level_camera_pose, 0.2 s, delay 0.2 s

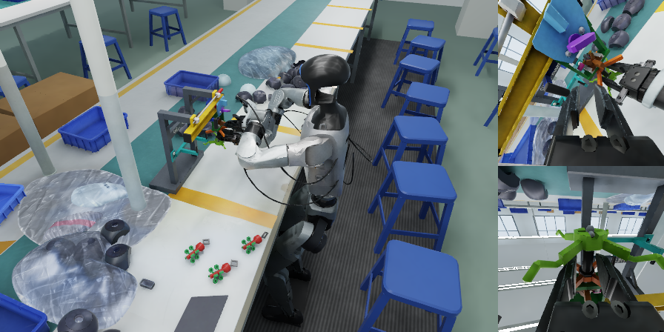R -117 751 1126, -97 3 23, -23 2 -97, 25. L -75 669 1061, -74 37 56, 62 69 36, 18. Camera 893, 0 63 78, 100 0 0
R471688531403503523477502403025 L481667515426537556562569536018

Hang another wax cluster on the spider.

R477687530402507520480502402026 L481671504433548556569569523017
